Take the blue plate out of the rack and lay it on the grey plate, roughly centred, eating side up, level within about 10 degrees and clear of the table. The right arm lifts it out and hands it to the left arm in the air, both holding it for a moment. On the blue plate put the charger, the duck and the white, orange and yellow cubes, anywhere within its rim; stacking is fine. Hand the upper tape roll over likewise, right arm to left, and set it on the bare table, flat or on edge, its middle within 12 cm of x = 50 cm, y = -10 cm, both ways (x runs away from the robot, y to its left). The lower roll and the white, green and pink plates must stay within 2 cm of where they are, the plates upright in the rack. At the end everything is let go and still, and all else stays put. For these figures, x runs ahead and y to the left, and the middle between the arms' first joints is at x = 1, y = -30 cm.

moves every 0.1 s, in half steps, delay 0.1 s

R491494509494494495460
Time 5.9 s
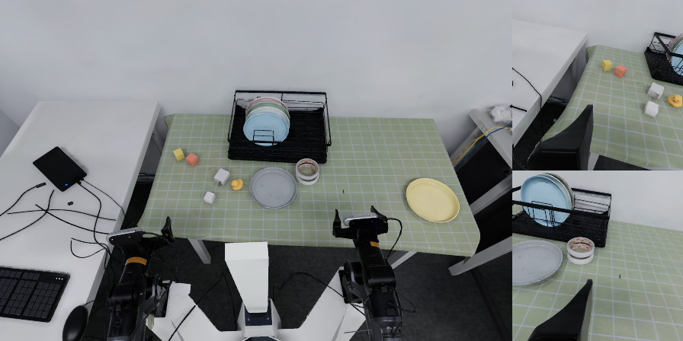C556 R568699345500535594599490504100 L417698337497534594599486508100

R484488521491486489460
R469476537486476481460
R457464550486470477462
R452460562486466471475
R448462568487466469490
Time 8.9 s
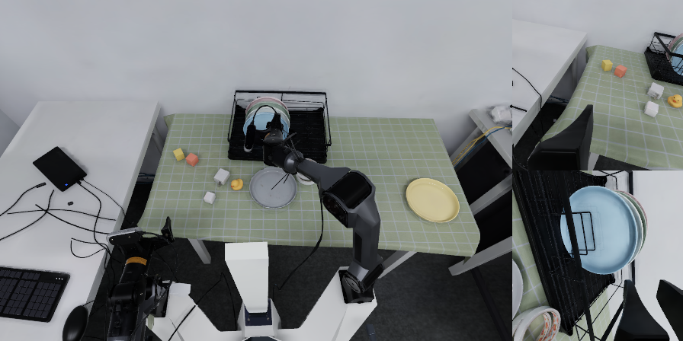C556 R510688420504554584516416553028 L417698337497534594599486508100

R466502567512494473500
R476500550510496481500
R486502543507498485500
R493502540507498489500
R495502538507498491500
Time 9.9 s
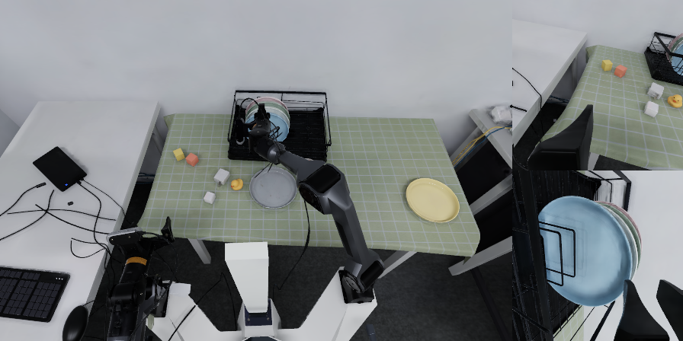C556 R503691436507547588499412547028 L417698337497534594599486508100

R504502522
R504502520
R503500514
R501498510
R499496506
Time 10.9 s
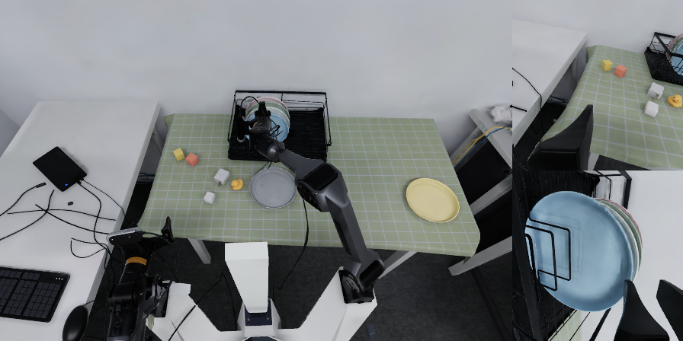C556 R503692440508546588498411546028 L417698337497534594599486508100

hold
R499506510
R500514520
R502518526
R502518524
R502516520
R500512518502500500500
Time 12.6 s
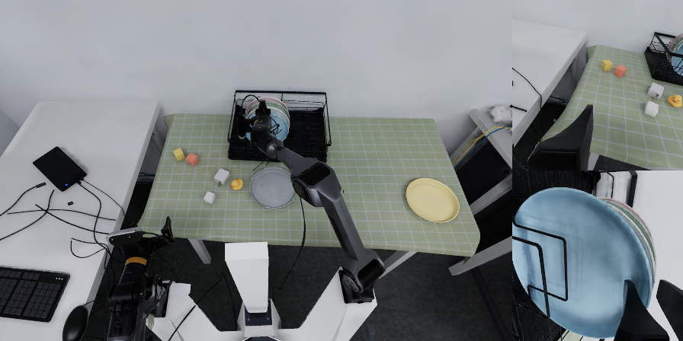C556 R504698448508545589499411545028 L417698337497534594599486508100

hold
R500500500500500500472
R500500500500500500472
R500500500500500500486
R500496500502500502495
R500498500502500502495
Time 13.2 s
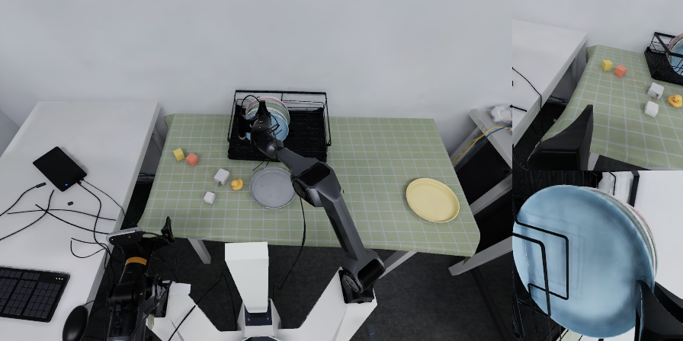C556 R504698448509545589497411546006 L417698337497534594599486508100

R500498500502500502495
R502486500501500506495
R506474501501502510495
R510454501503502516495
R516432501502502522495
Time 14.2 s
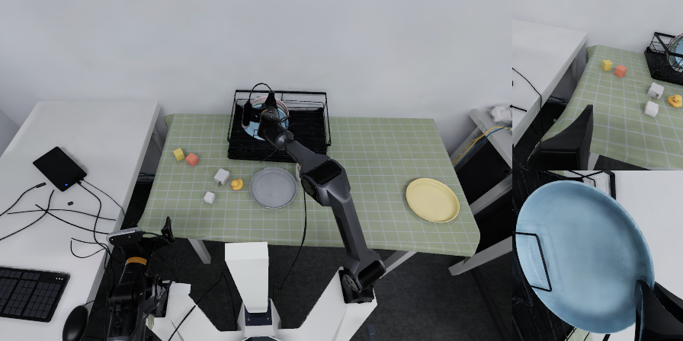C556 R509685449501548588519414547005 L417698337497534594599486508100

R520372502512498527496
R512412501509498515496
R502446498507496507496
R496468498506496501496
R496472496504496498496
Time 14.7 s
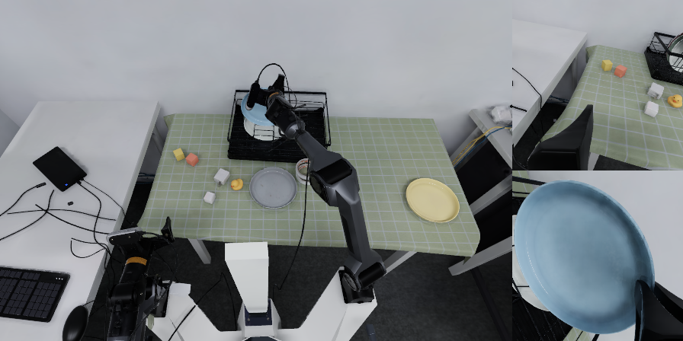C556 R511672450497545589530415544005 L417698337497534594599486508100

R496472496504496498496
R496472496506496499496
R498472498506498501496
R498478498
R498486500
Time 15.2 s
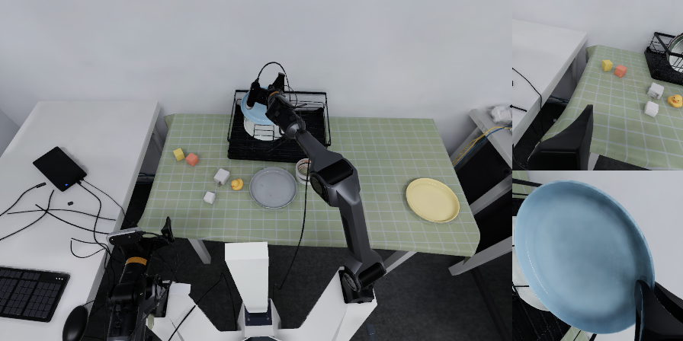C556 R511670449496544590530415543005 L417698337497534594599486508100

R498494500
hold
hold
hold
hold
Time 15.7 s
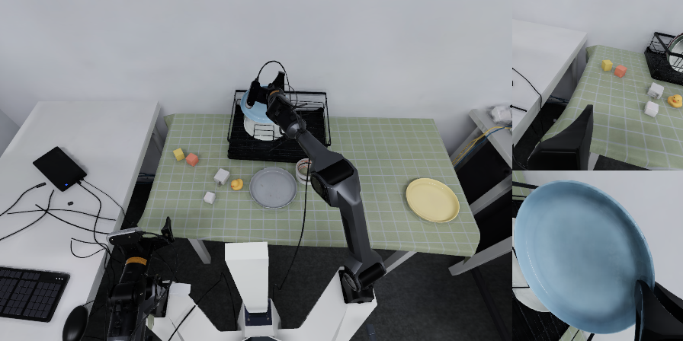C556 R511669449496543590529414542005 L417698337497534594599486508100

hold
R499498490492500505496 L511496509494506497460
R502496480485502511496 L524490520486514495460
R501496466476502518496 L543480536479520490460
R502498454468504523496 L556466549477524486462
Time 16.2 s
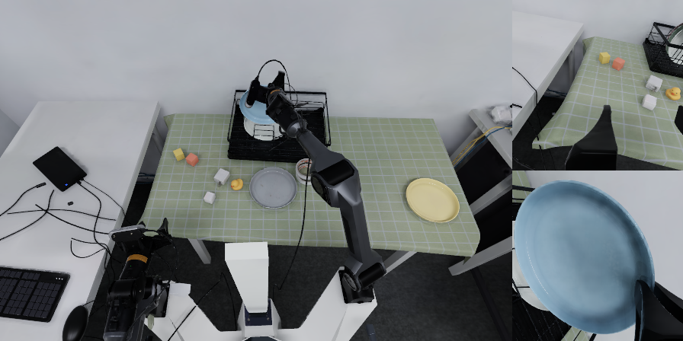C556 R511668448494546588532417546005 L419699338501541591599486505061

R503504448464502523496 L565462556477524486474
R503512444460502523496 L569466558477522486490
R501528440458500522496 L569470560479518486500
R499540438458498520496 L569474560481514488500
R497552438458498518496 L569476558483512490500
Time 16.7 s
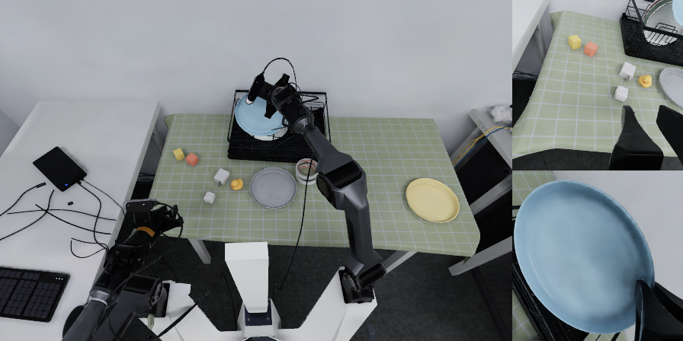C556 R510668436486565574546438563005 L433694349521559578597477491029

R498562436458498516496 L569476558483510492500
R496568435459498514496 L569480558485508493500
R495570437461496513496 L569484556482508494500
R495570437463496513496 L570490552482508496500
R495570437463496513496 L570490552482506498500
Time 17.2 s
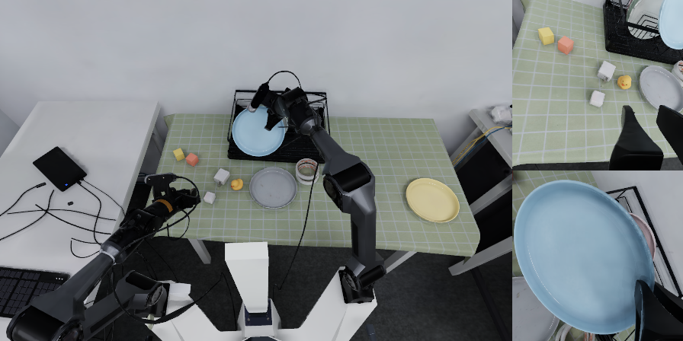C556 R510677425479578559550457575005 L446691359528566570595472488029

R495568437463498511496 L570496552484504499500
R493568437463498511496 L570496552486504497500
R493568437465498511496 L566502552486502499500
R495564441467496511496 L560504547488502499500
R496550453473498508496 L545504536490500499500
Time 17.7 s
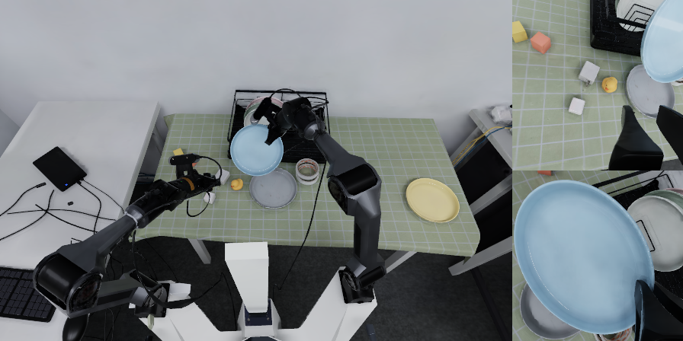C556 R509688413473587541552477582005 L460691370530573561595470488029

R495542461477498508496 L535510531
R495536463479498506496 L530514527
R497534466481498506496 L526514526
R497532470481498506496 L524510524500502500500
R498526476484498505496 L520502522
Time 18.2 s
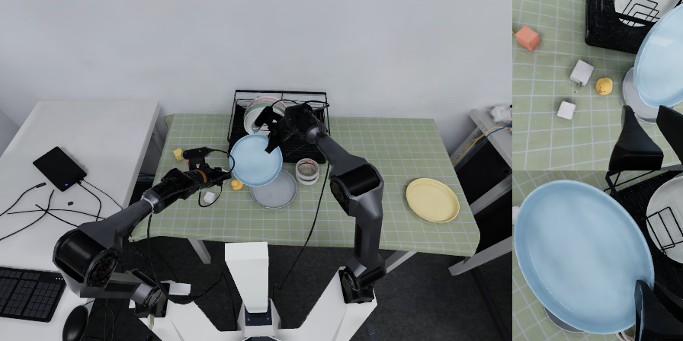C556 R509694407469590532553488584005 L466694375529577557595471490029

R498524478486498505496 L518500520
R498524476486498503496 L517502518
R498526474486498503496 L517504518
R498526476486498503496 L515504517
R498524476486498505496 L514504519
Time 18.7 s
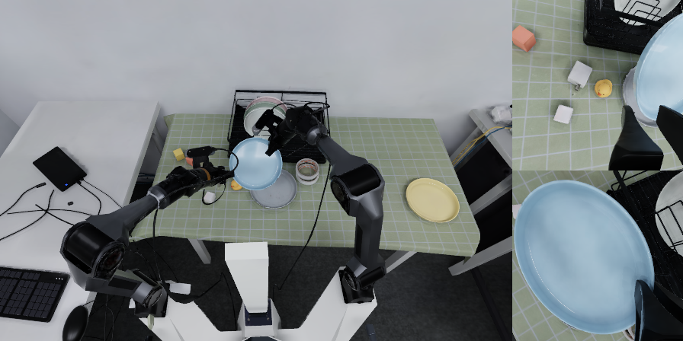C556 R509696405468590529553492585005 L467697377529577556595471490029

R498520480488498505496 L513498515
R498518482490498503496 L511494513
R497514486490498503496 L509492511
R499512486492498501496 L507492509
R499512488492498501496 L507492509
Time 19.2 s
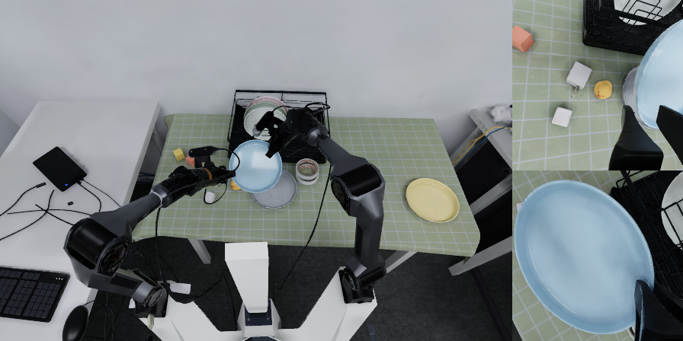C556 R508697404467591526553494585005 L468698379530577556595471490029

R499512488492498501496 L507492509
R499512488492500501496 L507492507
R499510492494500501496 L506496505
R501510494
R500506498
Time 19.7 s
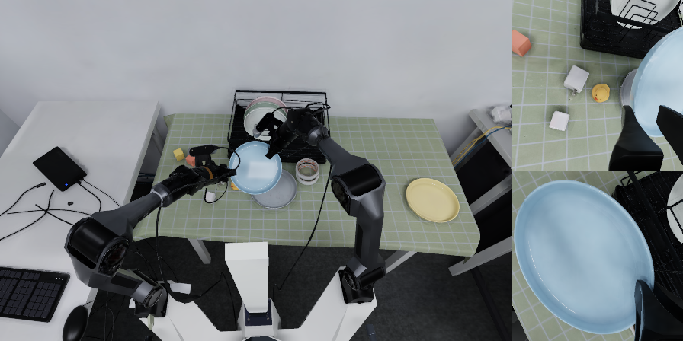C556 R508698402466591524552497585005 L469697380531576558595470489029

R500504500
hold
hold
L503510508
L507518515
L510524521
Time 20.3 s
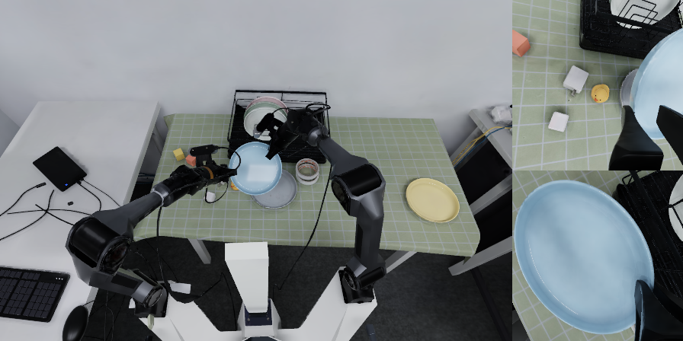C556 R508698402466591523552498585005 L470698380531576557595470489029

L508524521
L506520519500502500500
L505514514
L501508510
L501508508
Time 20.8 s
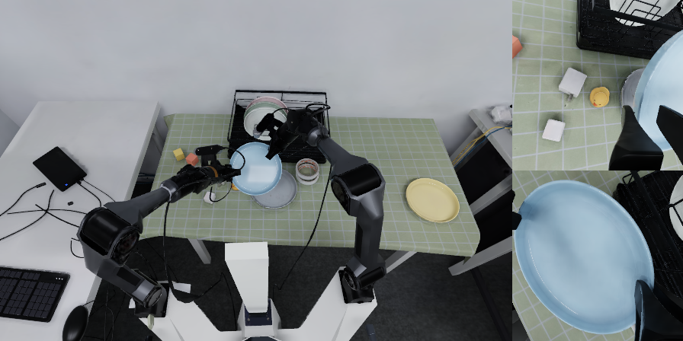C556 R508698402466591523552498585005 L472702383531576557595471487029

L501510510
L501512512
L501512512
L497506508
L495502506
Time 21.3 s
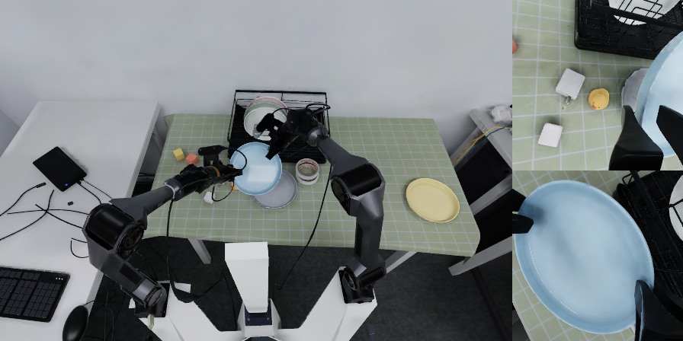C556 R508698402466591523552498585005 L473705385532576556595470487029

L496498504
L496498504
L496500504
L494500501
L496500502
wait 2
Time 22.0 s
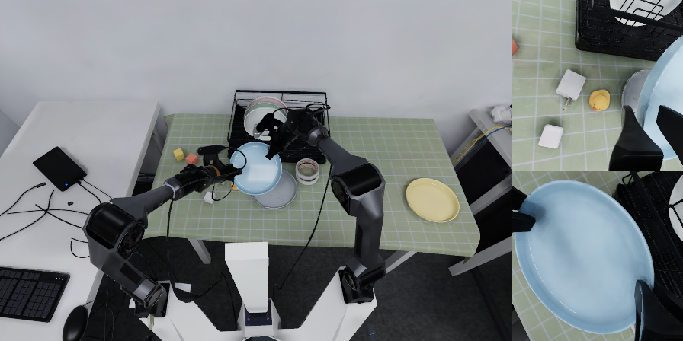C556 R508698402466591523552498585005 L473705385531576557595470487029

hold
L498500500500500500472
L498500500500500502472
L500500500500500502486
hold
hold
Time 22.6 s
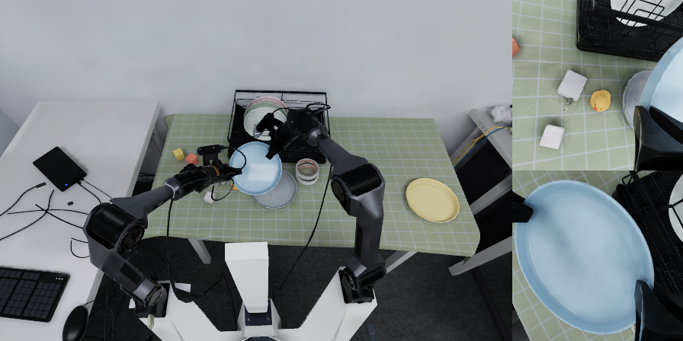C556 R508698402466591523552498585005 L472705386531576557595471488004

hold
hold
hold
hold
hold
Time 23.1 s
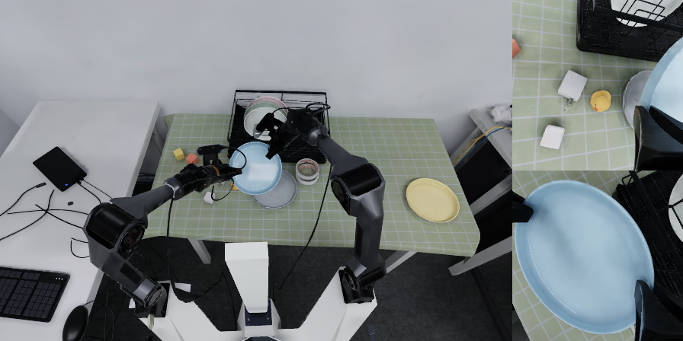C556 R508698402466591523552498585005 L472705386531576557595471488004

R500502500500500500532
R500502500500500500532
R500502500500500500522
L502494502
L502492502
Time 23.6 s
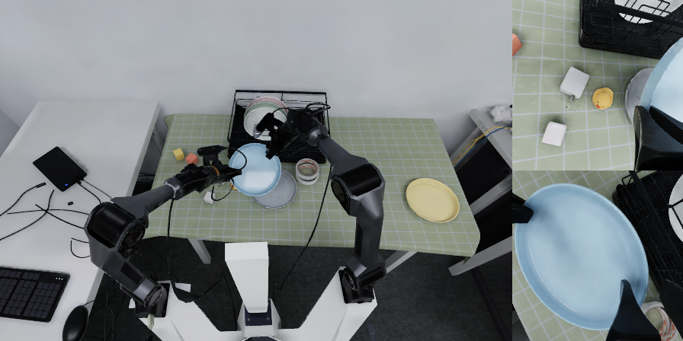C556 R508698402466591523552498585035 L472706385530578556595472489004

L502492502
L504492502
R506484495 L504494502
R513468491 L502494502
R535454487500504502500 L502494502
R554446485502510504500 L500496500
R573466488505518508500 L508506499494498497497
R583492487505522510500 L516516497488496495497
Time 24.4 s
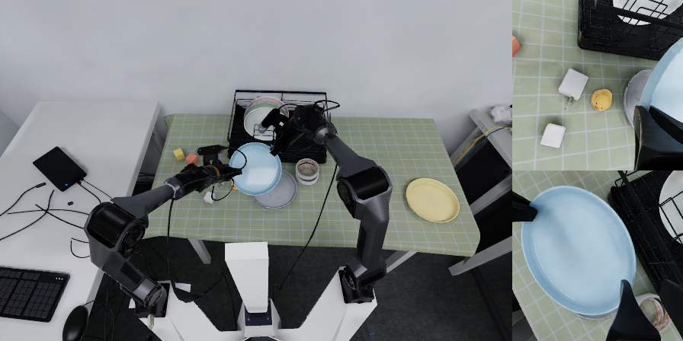C556 R515691401465590526557498582035 L472705386530577556595471489004

R585516493507526511500 L526532496476490494497
R584522499511528511500 L533548491467488491497
R582524503513528511500 L535560487459486490497
R582524503515528511500 L538564483457486490497
R582526503515530511500 L540562483457486490497
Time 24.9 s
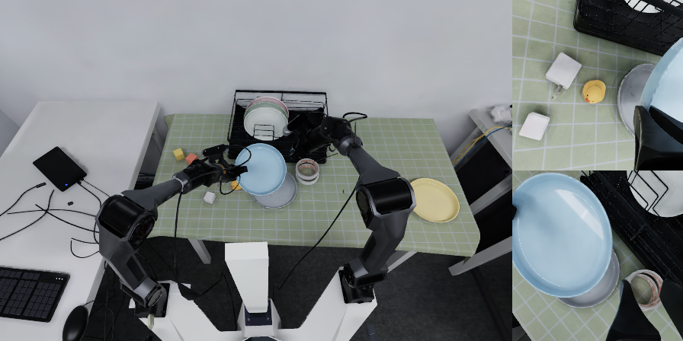C556 R531696399464586536571500570035 L477711386532583547593464500004

R582528503513530509500 L540562481457486490497
R582528503513532509500 L540562481455488488497
R582528501513532507500 L540564479455488488497
R582528501514532505500 L538568479457490488497
R576524501512530505500 L532566481463490491497
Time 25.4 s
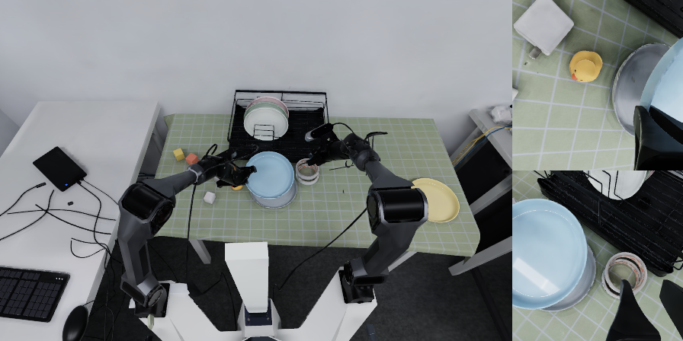C556 R549703399469580552587501550035 L487723384536590525589459521004

R558516501510522503500 L521552484470494493497
R548512500508520501500 L513544487478496496497
R540510499506518501500 L507536489484500497497
R538510497504516500500 L505534488488500497497
R532510497504512500500 L503530488490500499497
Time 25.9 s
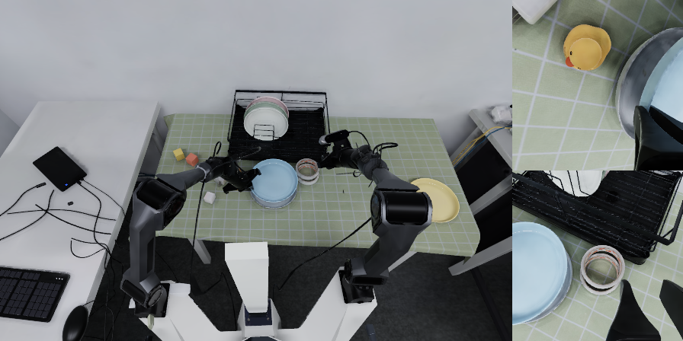C556 R558707399476577560593500537035 L489730383538591517586459529004

R524506498502508498500 L503526490492500499497
R520506498502508498500 L503524492494500499497
R518506498502508498500 L503524492
R520508496500508500500 L501524492
R520508496500508500500 L499526490494502499497
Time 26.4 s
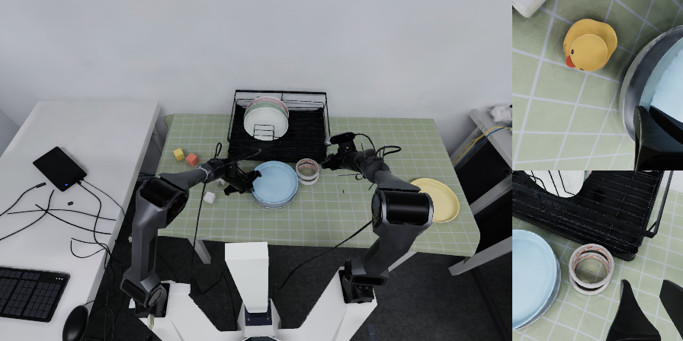C556 R563708399481575563596500529035 L490734384539591516586458530004

R518508496500506500500 L499526488494502501497
R512508495 L497522488492500501497
R508506497 L497518488492500501497
R504504496 L497516488494500501497
R502504496 L497514488494500501497
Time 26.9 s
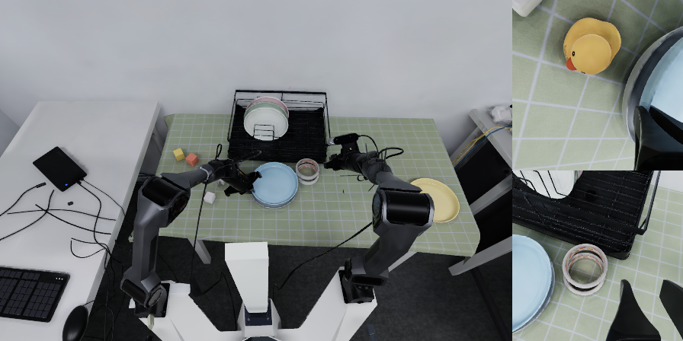C556 R565709399482575564597500526035 L490735383539591516586458530004

R502504496 L499514488494500501497
R502504496 L499514488494500501497
R500504496 L499512488494500499497
R500504496 L499508490
R500504498 L499504494
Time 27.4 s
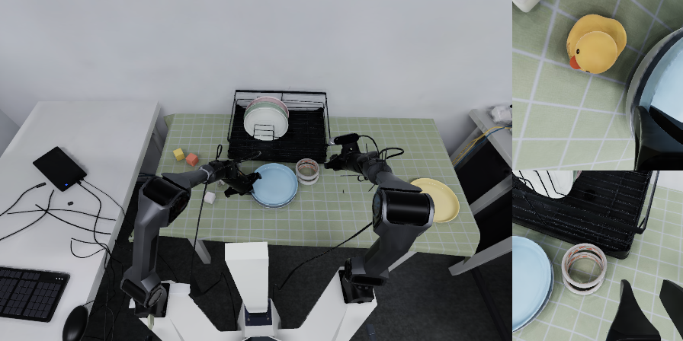C556 R566709399483575564597500526035 L490737383539591514586459531004

L500502496
hold
hold
hold
hold
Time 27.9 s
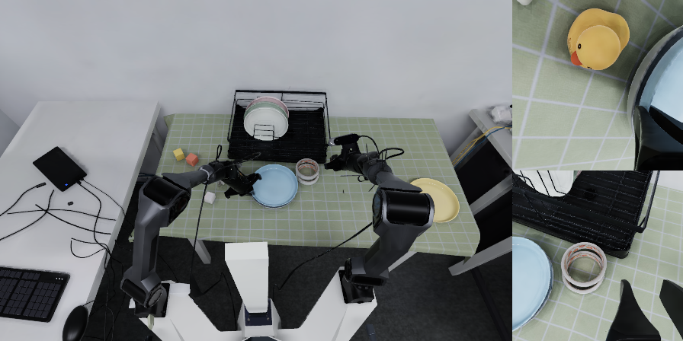C556 R566709399483575564596500526035 L490737382539591514586459531004

hold
hold
L498500500500500500531
L498500500500500500531
L500500500500500500522
hold
